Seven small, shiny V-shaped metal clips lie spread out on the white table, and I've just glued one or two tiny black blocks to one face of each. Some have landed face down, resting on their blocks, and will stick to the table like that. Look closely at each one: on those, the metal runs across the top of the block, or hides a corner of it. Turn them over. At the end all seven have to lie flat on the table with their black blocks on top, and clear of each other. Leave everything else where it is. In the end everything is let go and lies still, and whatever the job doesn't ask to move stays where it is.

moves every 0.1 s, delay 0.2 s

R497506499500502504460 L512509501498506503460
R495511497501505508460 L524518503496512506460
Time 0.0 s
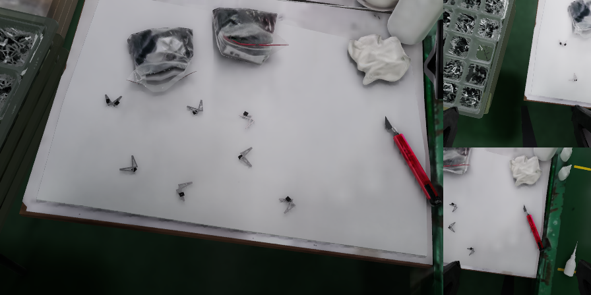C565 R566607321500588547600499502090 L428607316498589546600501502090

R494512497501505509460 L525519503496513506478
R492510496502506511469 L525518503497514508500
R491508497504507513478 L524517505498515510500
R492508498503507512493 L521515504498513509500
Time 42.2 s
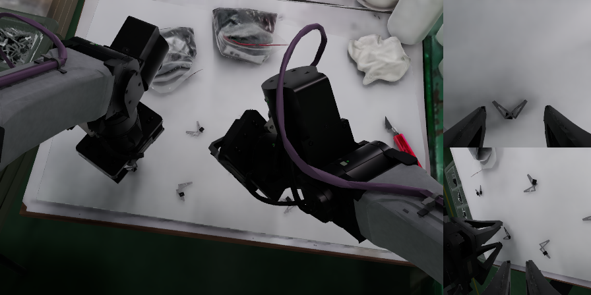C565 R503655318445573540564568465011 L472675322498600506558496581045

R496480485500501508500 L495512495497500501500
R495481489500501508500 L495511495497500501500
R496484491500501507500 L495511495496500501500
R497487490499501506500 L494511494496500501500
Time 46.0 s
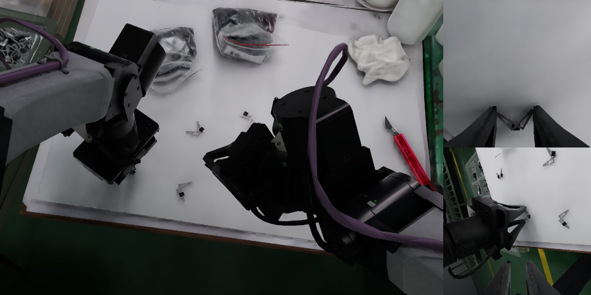C565 R501646310437566542555576464011 L470678320497600502559500581028

L503503504
L503503504
L503503504
R492506502500500500509 L504489503498499496500
R484511505500500500509 L504476503495499492500
R478514507501500500506 L505473504492499485500
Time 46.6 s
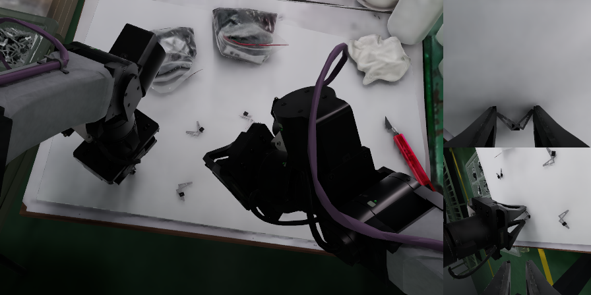C565 R501646310437566542555575464013 L470678320497600502558500581028

R475513510 L506473502489499481500
R475509513503502502500 L507479496486500479500
R474508515503503503500 L509484492483501477500
R473507515503503503500 L511486491483502476500
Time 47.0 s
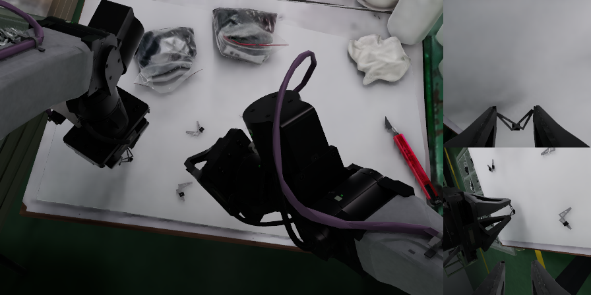C565 R494652310438568538558573464019 L469673323509600497556498583028

R473508515503503503500 L512485492483502475500
R474508515503503503500 L512482492484501475500
R475509515503503503500 L513481492484501475500
R482505511503503503500 L512481492488501481500
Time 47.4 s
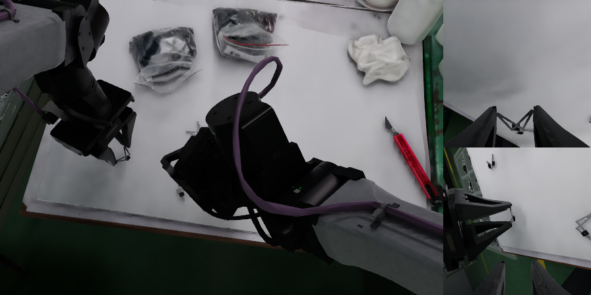C565 R487657313438568538558573464019 L469673323528594481555500584028

R484505510503503503500 L514480491489501483500
R486505510503503503500 L515478491490501484500
R485507511502503502500 L514477492490500484500
R489505508 L511480494492499488500
